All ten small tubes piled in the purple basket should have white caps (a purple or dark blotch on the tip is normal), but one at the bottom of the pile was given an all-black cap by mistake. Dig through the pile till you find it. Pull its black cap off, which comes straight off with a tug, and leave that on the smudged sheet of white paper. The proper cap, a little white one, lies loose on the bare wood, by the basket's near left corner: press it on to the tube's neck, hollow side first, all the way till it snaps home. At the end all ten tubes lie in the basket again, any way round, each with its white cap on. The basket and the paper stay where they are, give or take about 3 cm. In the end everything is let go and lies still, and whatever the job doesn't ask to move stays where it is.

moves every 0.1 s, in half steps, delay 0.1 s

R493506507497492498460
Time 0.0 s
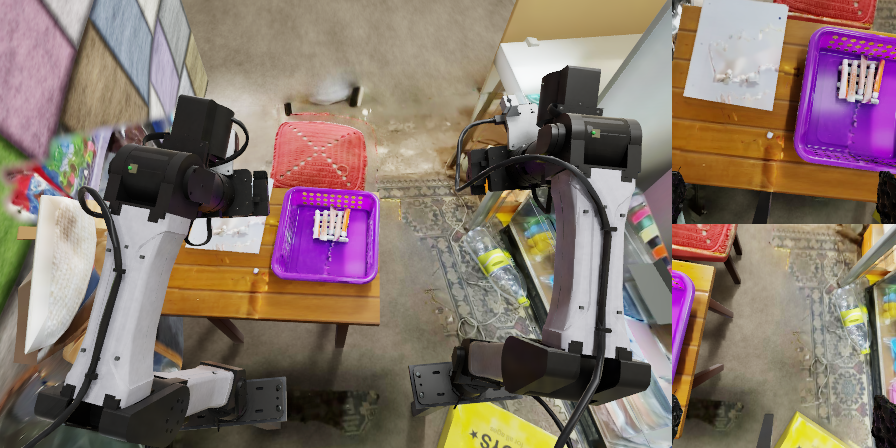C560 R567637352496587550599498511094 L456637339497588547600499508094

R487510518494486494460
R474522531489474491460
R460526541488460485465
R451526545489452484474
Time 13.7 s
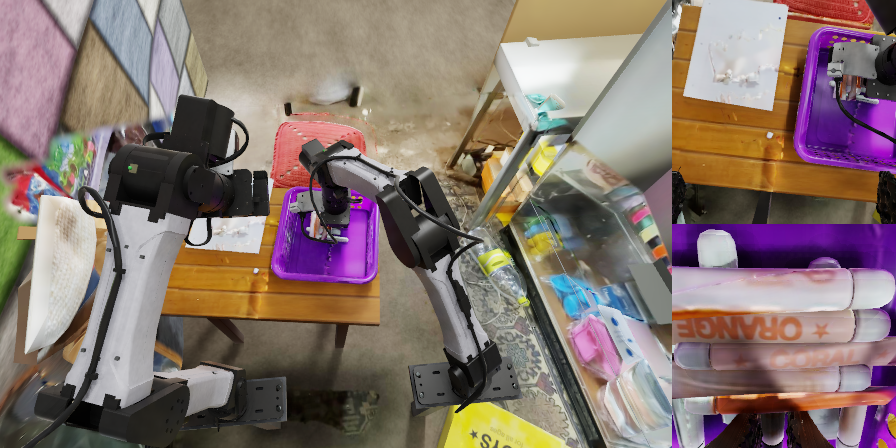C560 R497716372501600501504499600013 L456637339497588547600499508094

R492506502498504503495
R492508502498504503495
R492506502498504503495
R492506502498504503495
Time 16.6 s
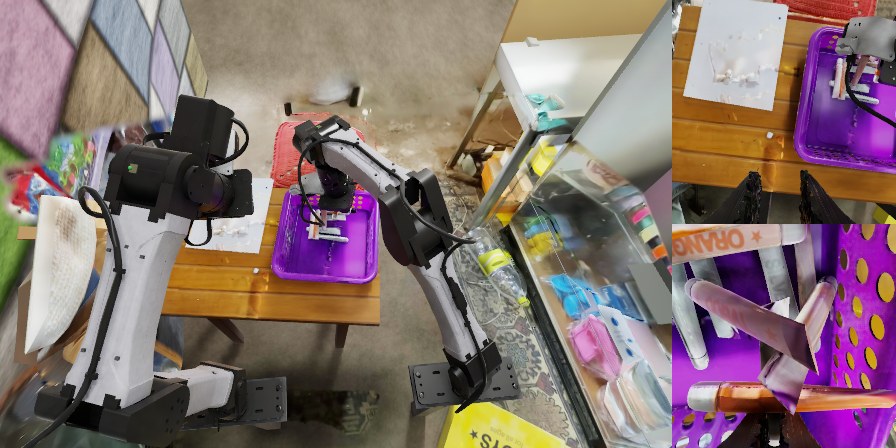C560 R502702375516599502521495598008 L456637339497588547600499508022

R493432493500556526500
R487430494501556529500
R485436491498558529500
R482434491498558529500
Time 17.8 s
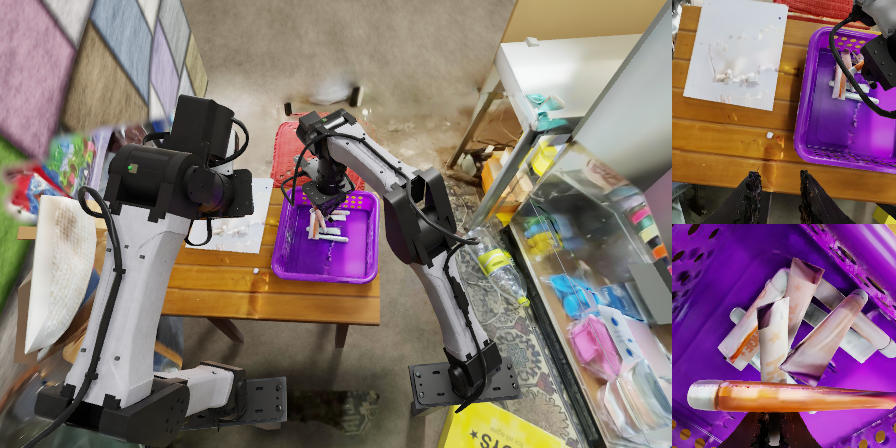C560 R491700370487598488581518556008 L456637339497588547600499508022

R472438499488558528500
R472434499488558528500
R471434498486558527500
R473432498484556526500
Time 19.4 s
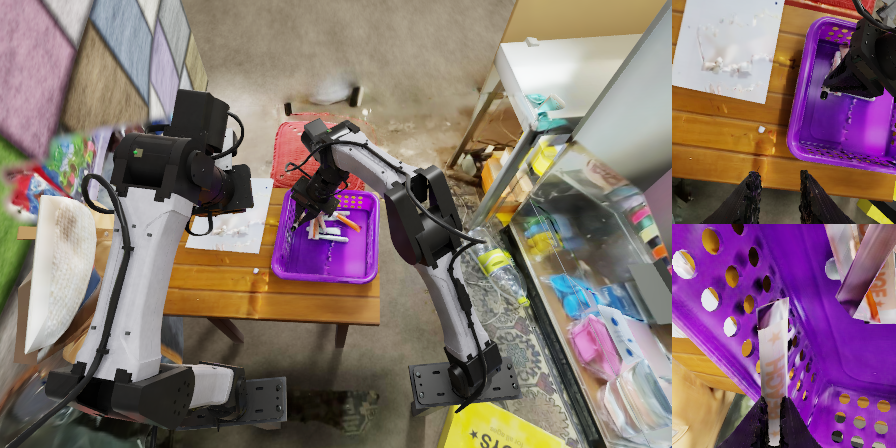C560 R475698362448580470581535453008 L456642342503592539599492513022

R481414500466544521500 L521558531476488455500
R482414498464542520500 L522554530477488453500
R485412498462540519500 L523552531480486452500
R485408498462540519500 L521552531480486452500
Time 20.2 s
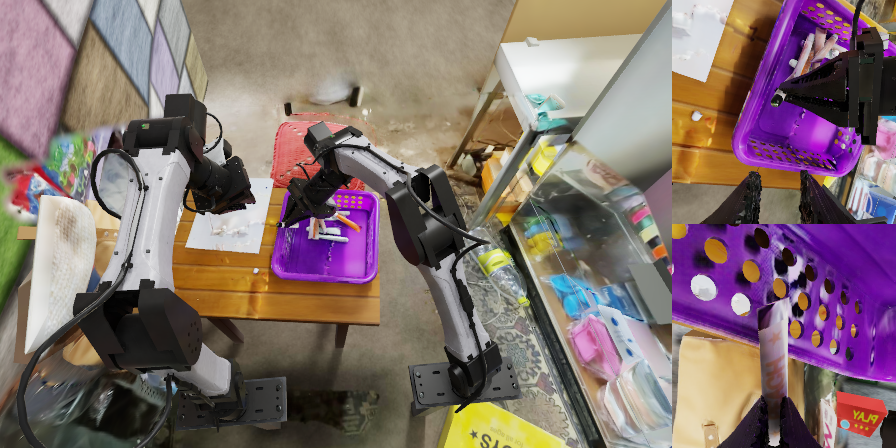C560 R469693358432563462556512418008 L458660352534592521586461533022

R498418503483518516500 L527534517495494478500
R501420503486516515500 L523530512497496482500
R502424504489514514500 L521528511495496485500
R505426503493512515500 L517524506496498488500
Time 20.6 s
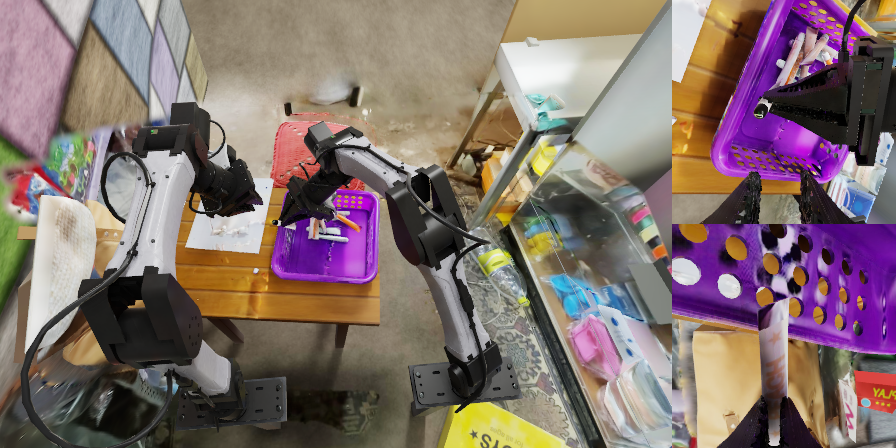C560 R467691358429559461550503413008 L460665354540589521581455537022

R505426503496510514500 L517524503495498490500
R507426504496510514500 L516524501495498490500
R506426506496510514500 L519526500494500491500
R506426506498508515500 L517522499495500492500
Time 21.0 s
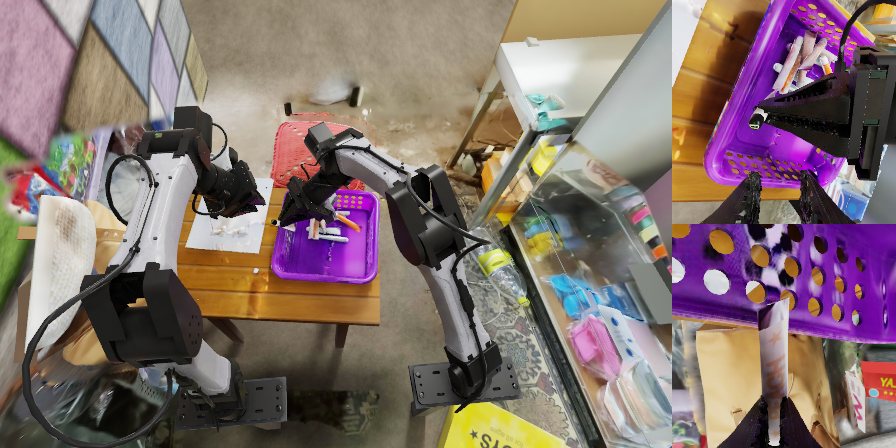C560 R467690357428557460547498412008 L461667356542588522580453538022

R507428504499508516500 L517520499495500492500
R507428504501506514500 L518520497495502492500
R509430505501506514500 L518516497494502494500
R507428507503506514500 L518512494494502494500
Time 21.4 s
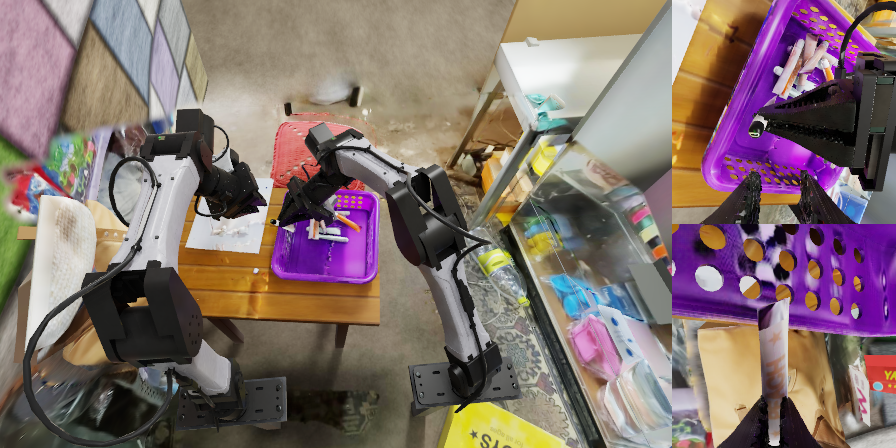C560 R467690357427555460546496411008 L461669356542588522579453539022

R507430507503506514500 L516512493494502494500
R507430507505504515500 L514512492494502494500
R507430507505504515500 L513512494494502494500
R507430507506504513500 L514512492494502494500
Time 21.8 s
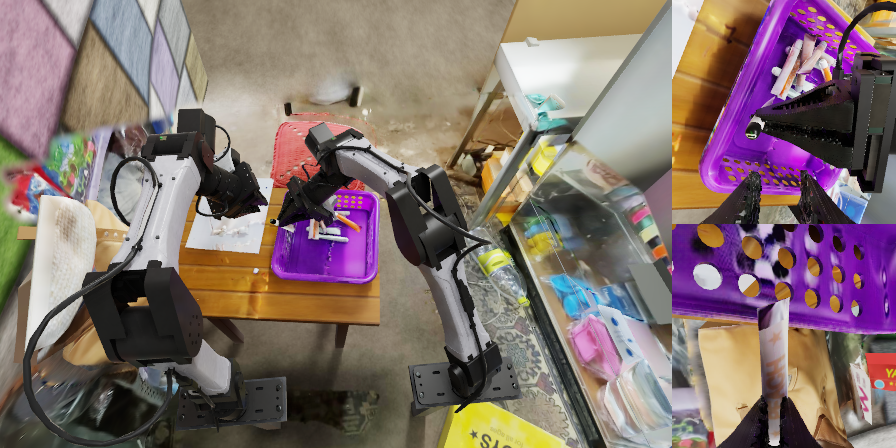C560 R466690357427555460545495411008 L461669357542588522579452538022

R509430508506504513500 L514512492494502494500
R509430508506504513500 L514512492494502494500
R509430508506504513500 L514512492493502493500
R509430508506504513500 L512512491493502493500
R509430508506504513500 L512510491494502494500
R509436505506504513500 L510510492494502494500
R504450500504502509500 L510508492493502496500
R500474496 L509508494496502495500
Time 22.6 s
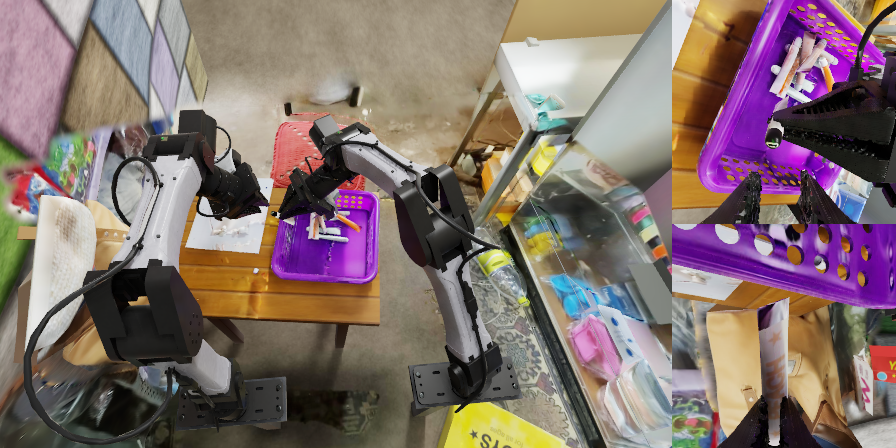C560 R467683359423552463544500410008 L462669356543588522579452538022

R500496493 L509508494495500497500
R499502494 L509506494495500497500
R499502494 L509506494496500495500
R499502494 L509506494496502495500
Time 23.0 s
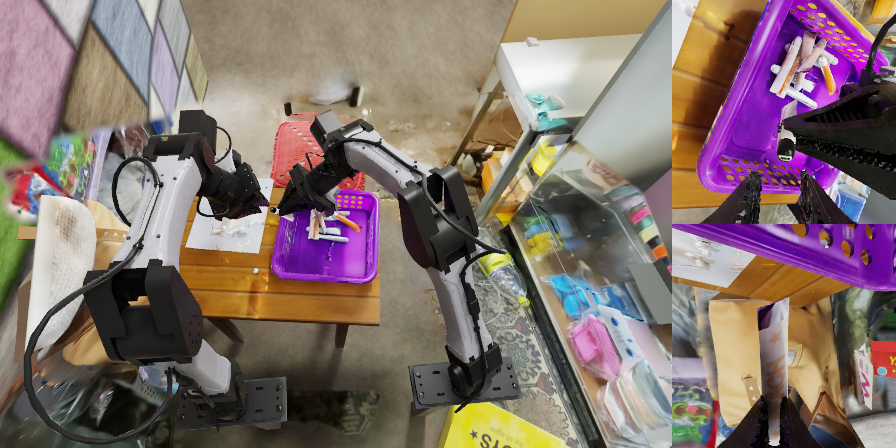C560 R467681359422551463544501410008 L462669356543588522579452539022

R499502494 L509506494496502495500
R500502496 L509506494
R500502496 L509506494495502497500
R500504496 L509506494
R500502496 L509506494
R500504496 L509506494
R500504496 L509506494
R500504496 L509506494
R500504496 L506504494
R500504496 L503502495
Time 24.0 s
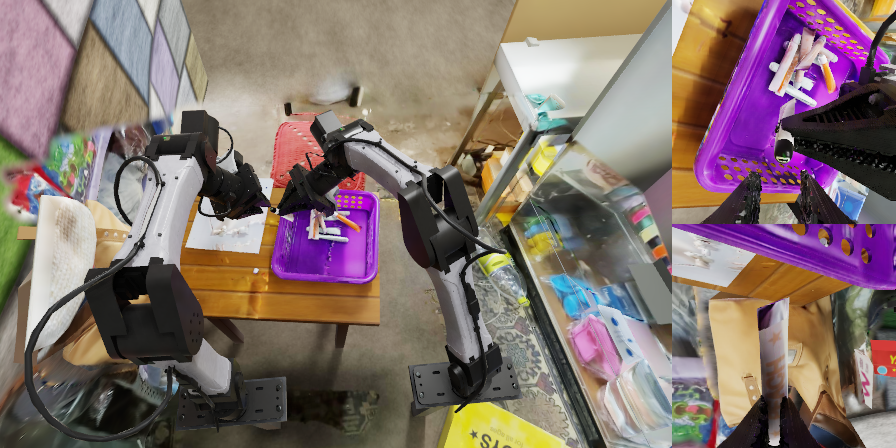C560 R467681358422551463544501410008 L463670356544588521579452538022

R500504496 L501502494
R500504496 L501502494
R500504496 L505508496
R500504496 L508516498497498498500
R500504496 L512522500
R502504497 L512522503
R502504497 L509518508
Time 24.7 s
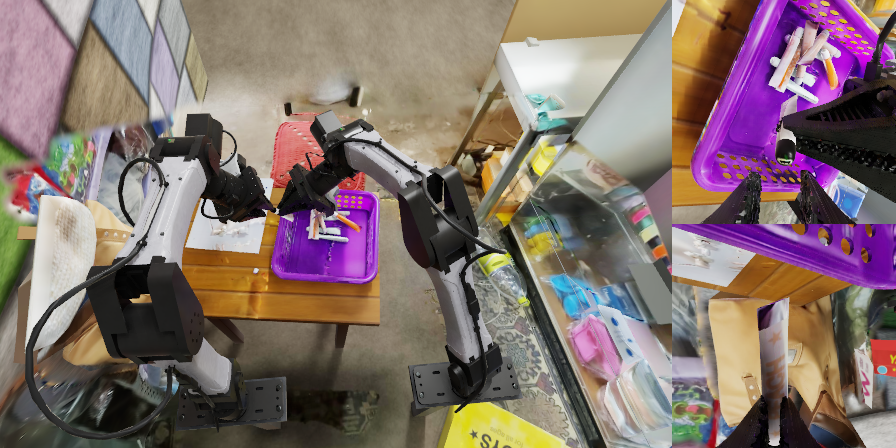C560 R467681358422551463543501410008 L464672356544588519579452539022

R502502497 L506514509
L506514509
L506516509
L506514509
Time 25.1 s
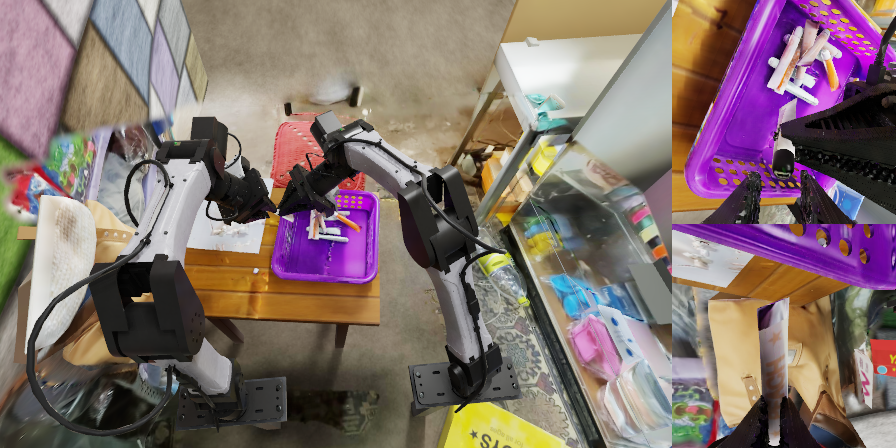C560 R467681358422551463543501410008 L465674356544588519578452539022

L505512508
L501506506
L500504504
L498504503
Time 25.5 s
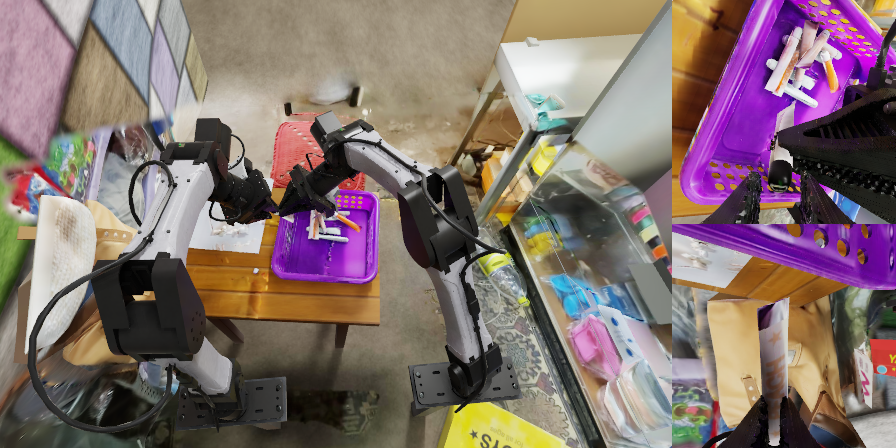C560 R468681358423551463543500410008 L466675357545587519578452539022

L498504503
L498504503
L498504503
L499504502
L498504503
L498504503
L499504502
L499504502
L499504502
L499504502
L499504502
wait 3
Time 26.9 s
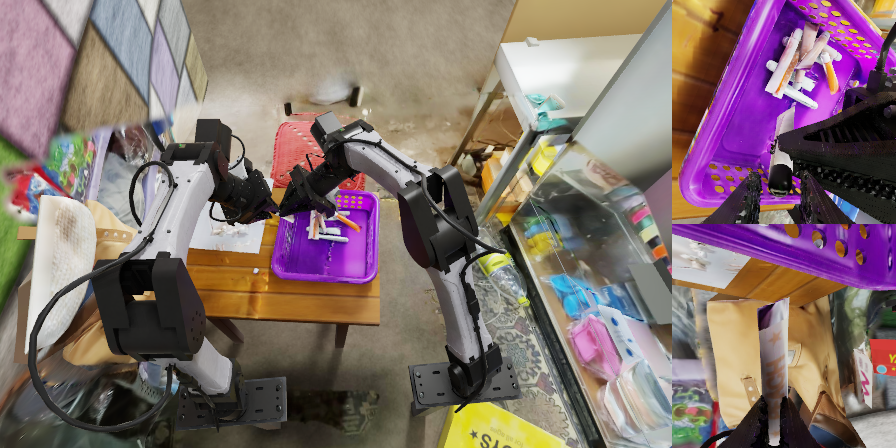C560 R468681358423551463543500410008 L466676357545587519578451540022

hold
hold
L498500499500498500495
L498500499500498500495
L498500499500498500492
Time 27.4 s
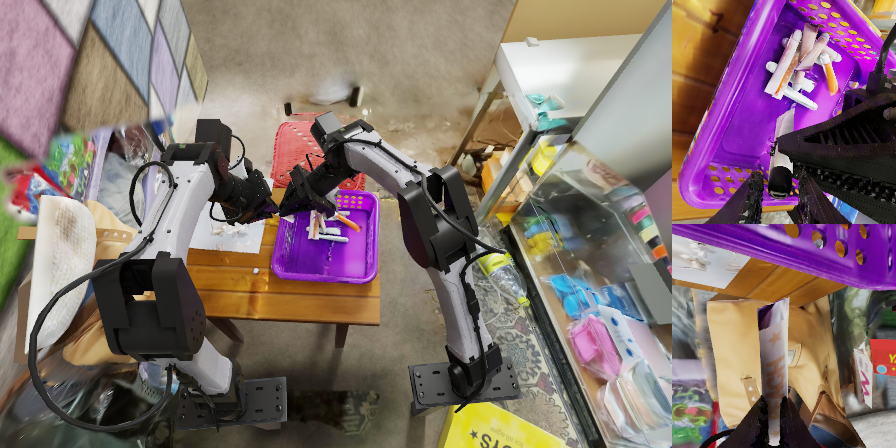C560 R468681358423551463543500410008 L466676357545587519578451540018

L497498501500500500492
L499496502501500498494
L497498501500500500495
L497498501500500500495
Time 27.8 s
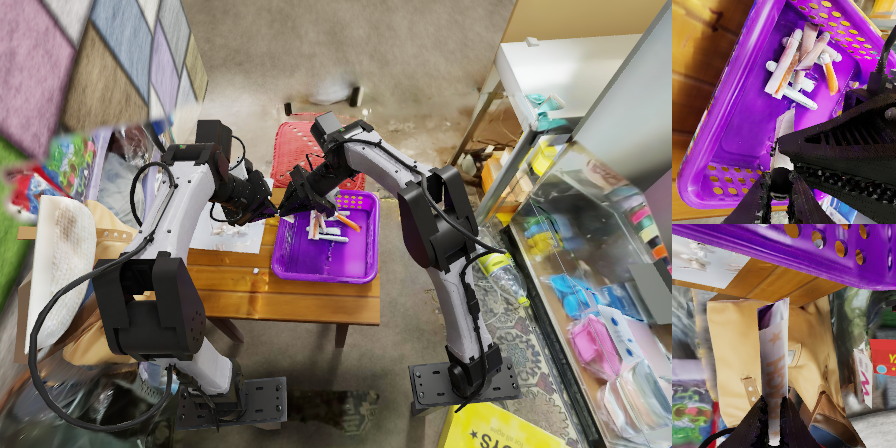C560 R468681358423551463543500410008 L466676357545587519578451540011

L497498501500500500495
L497498501500500500506
L497498501
L497498501
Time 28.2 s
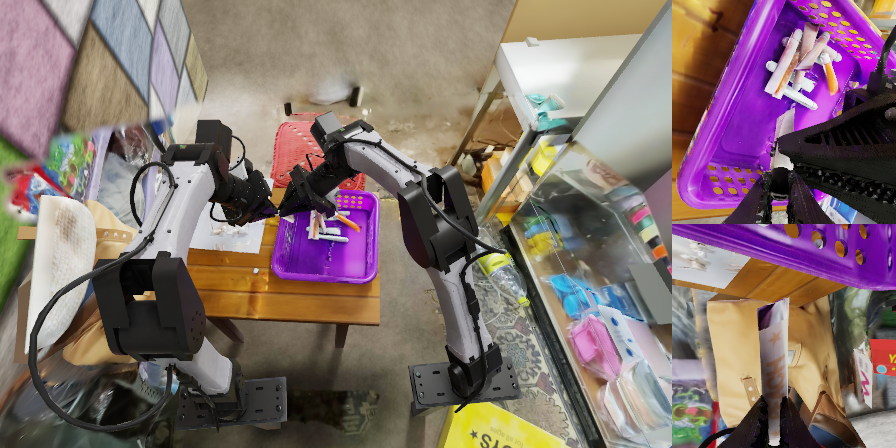C560 R468681358423551463543500410008 L466676357545587519578451540010

L497498501
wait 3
R504512505504502493500 L497490498
R511522509507502485500 L492484498
R516532512510504480500 L484466492
R523540516512504472500 L476448490
R521540515511504474500 L464426485
R520544517511504474500 L454410483
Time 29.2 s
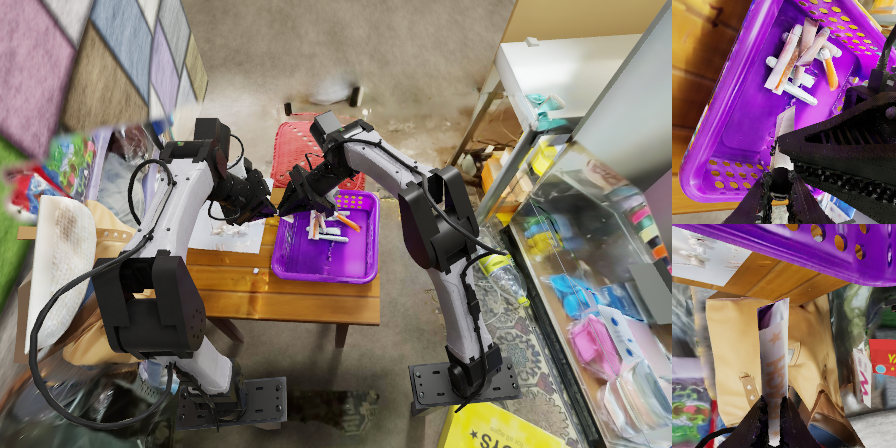C560 R467679357423551463544501410008 L466674356546587517578451540010

R525556520508506472500 L445396483506498501500
R532572524507508469500 L438390483507496504500
R518552516499504483500 L435428495499500513500
R506530506495502497500 L440474498486504519500
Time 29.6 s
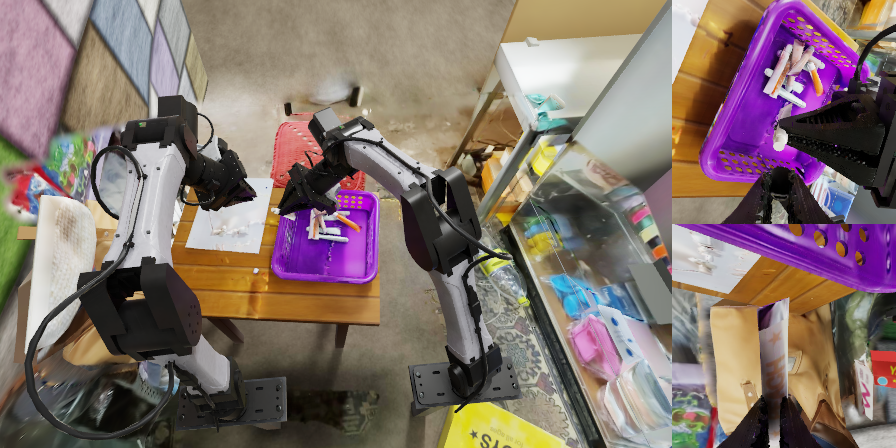C560 R468680358425557466543502410008 L457660358545586524577449540010

R498518503493500503500 L445528513477506526500
R494512501490498508500 L450558521476506528500
R490504501490498513500 L452566525479504530500
R492508505492498509500 L455562531483504532500
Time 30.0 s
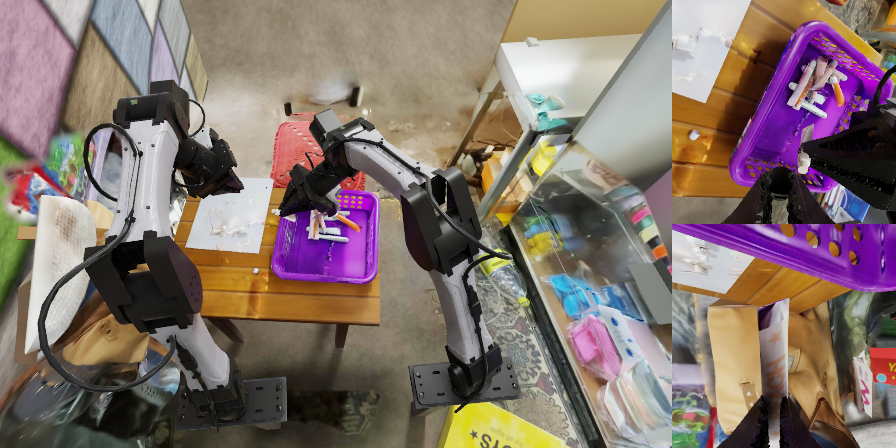C560 R468679357424555464543501410008 L450663363537591516582460542010

R496514507494500506500 L455558536487504532500
R496518510 L454560540489504533500
R498522511 L459562540491506534500
R498522511 L460564546492506535500
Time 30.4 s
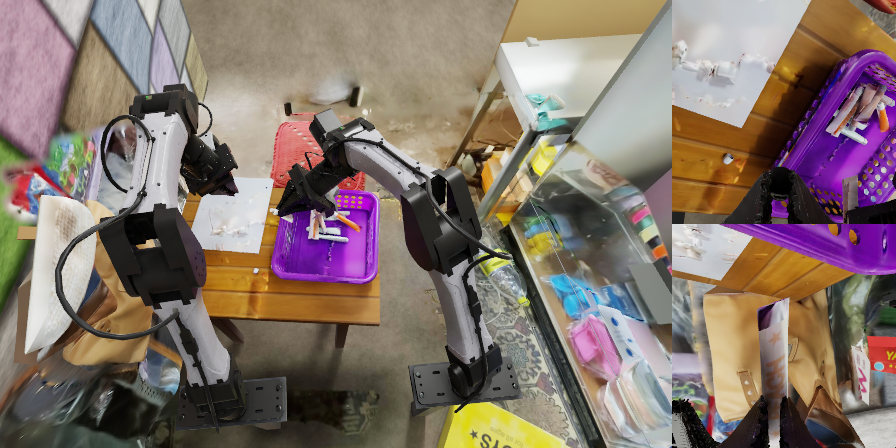C560 R468678356423551462544501410008 L444675368527596506586473545010

R500524512 L462564547495506535500
R500524512 L462566547496506533500
R500524512 L463568545497506531500
R500524512 L465564542498506529500
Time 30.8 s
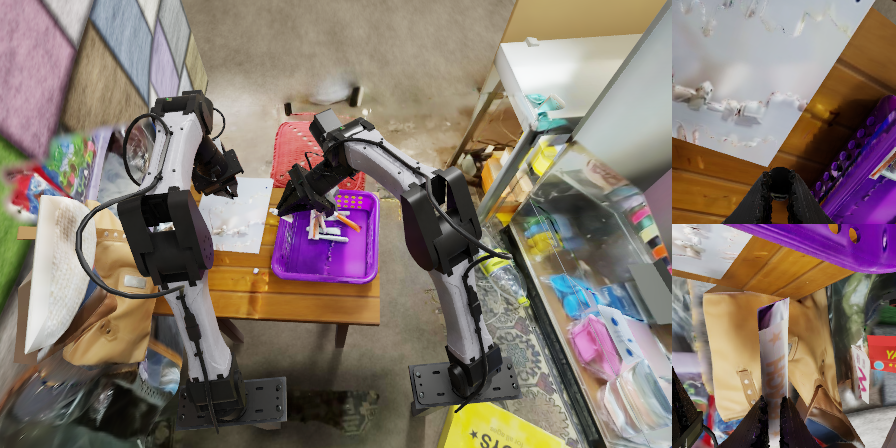C560 R467678356423551462544501410008 L440687374515599500589487544010

R500524512 L471568536500506526500
R500524512 L474570531502506523500
R498524511 L479562527502504520500
R498520508 L484566511499504516500
